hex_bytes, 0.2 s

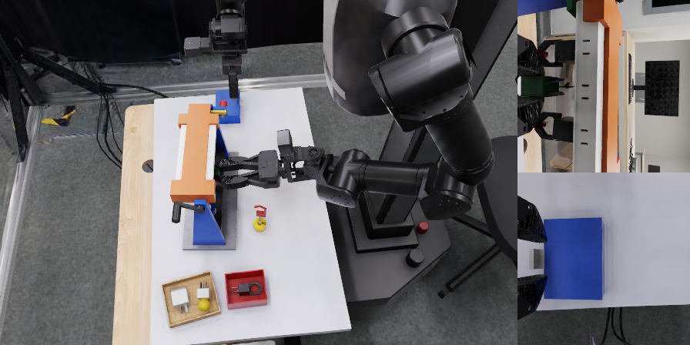R -79 1105 990, 0 100 0, -4 0 100, 34. L -113 1006 631, -99 15 -1, -1 0 100, 22. Camera 1192, 0 85 53, 100 0 0

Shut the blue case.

8028048008008008009E781A8128927F5803806E73
